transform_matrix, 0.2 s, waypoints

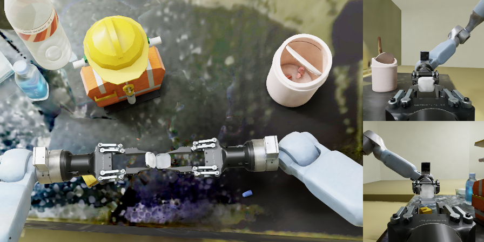R 423 -8 115, 14 99 -2, 99 -14 -2, 34. L 431 45 130, -14 -99 1, -99 14 2, 34. Camera 160 19 1231, 30 -6 -95, -19 -98 0
right matrix: 0.021 0.990 0.138 0.423 0.022 -0.139 0.990 -0.008 1.000 -0.018 -0.025 0.115; gripper: 0.034
left matrix: 0.019 -0.991 -0.135 0.431 0.008 0.135 -0.991 0.045 1.000 0.017 0.010 0.130; gripper: 0.034

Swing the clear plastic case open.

right matrix: 0.021 0.990 0.141 0.424 0.019 -0.142 0.990 -0.009 1.000 -0.018 -0.022 0.116; gripper: 0.000
left matrix: 0.022 -0.991 -0.131 0.432 0.008 0.131 -0.991 0.045 1.000 0.020 0.011 0.130; gripper: 0.031
